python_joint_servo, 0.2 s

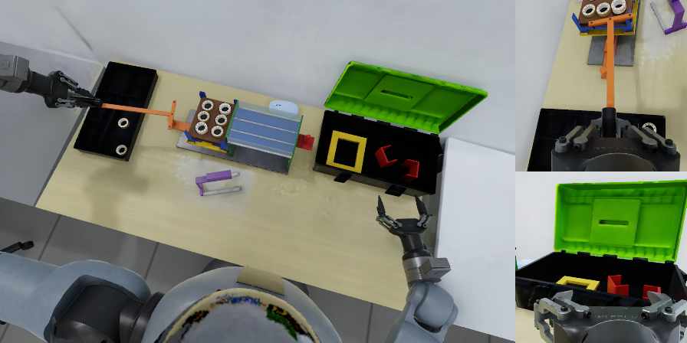R joints -93 76 59 117 18 -12 -35, 419 -331 117, 93 27 -26, 28 -96 0, 103. L joints 98 -1 -74 -73 -21 -11 83, 431 563 228, 30 -34 -89, -95 -14 -27, 21. Camera 124 8 948, 30 8 -95, 25 -97 0
right.servo_j([-1.627, 1.329, 1.027, 2.038, 0.320, -0.207, -0.606])
right.gripper.move(0.103)
left.servo_j([1.706, -0.009, -1.294, -1.279, -0.362, -0.200, 1.455])
left.gripper.move(0.021)

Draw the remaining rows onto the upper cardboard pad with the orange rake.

left.servo_j([1.705, -0.089, -1.298, -1.321, -0.334, -0.221, 1.452])
left.gripper.move(0.000)
